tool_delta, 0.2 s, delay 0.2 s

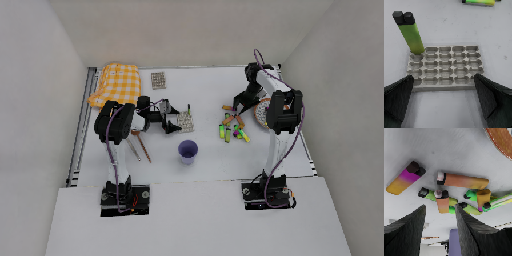R 250 863 560, -11 99 -8, 58 -1 -82, 40. L -55 890 515, 97 18 15, 15 0 -99, 90. Camera 917, 1 88 47, 100 -2 0

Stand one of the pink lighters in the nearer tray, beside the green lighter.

R498499527501495498503 L490504500501497497499
